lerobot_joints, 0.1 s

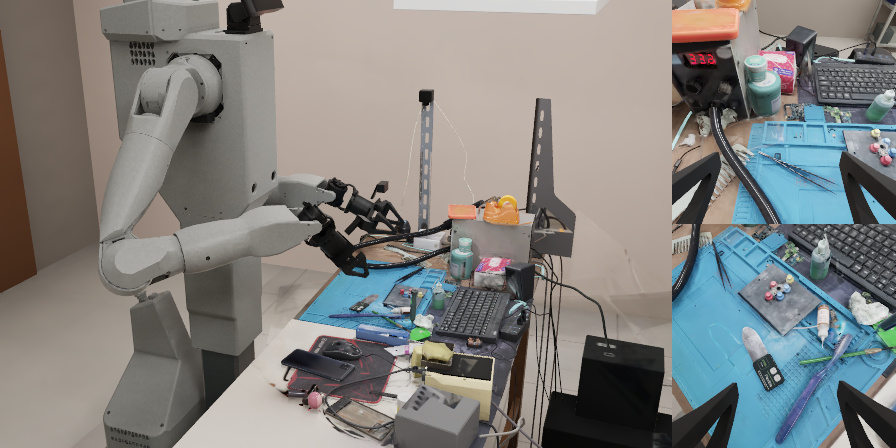R joints 0 -43 34 124 -41 -53 -1, 424 -63 141, 41 54 -73, 72 -69 -10, 75. L joints -32 3 3 -125 5 27 1, 439 250 146, 92 0 -39, 1 -100 2, 89. Camera 975 -1712 894, -33 88 -34, 94 35 0
{"right_j1.pos": -0.5, "right_j2.pos": -43.3, "right_j3.pos": 34.1, "right_j4.pos": 123.7, "right_j5.pos": -41.1, "right_j6.pos": -53.0, "right_j7.pos": -0.9, "right_grip.pos": 83, "left_j1.pos": -31.6, "left_j2.pos": 2.8, "left_j3.pos": 3.4, "left_j4.pos": -125.3, "left_j5.pos": 4.5, "left_j6.pos": 27.0, "left_j7.pos": 0.8, "left_grip.pos": 99}

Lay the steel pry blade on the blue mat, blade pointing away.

{"right_j1.pos": -17.2, "right_j2.pos": -51.5, "right_j3.pos": 52.3, "right_j4.pos": 118.0, "right_j5.pos": -33.4, "right_j6.pos": -46.6, "right_j7.pos": 18.9, "right_grip.pos": 69, "left_j1.pos": -31.7, "left_j2.pos": 2.8, "left_j3.pos": 3.3, "left_j4.pos": -125.2, "left_j5.pos": 4.4, "left_j6.pos": 26.7, "left_j7.pos": 0.8, "left_grip.pos": 99}
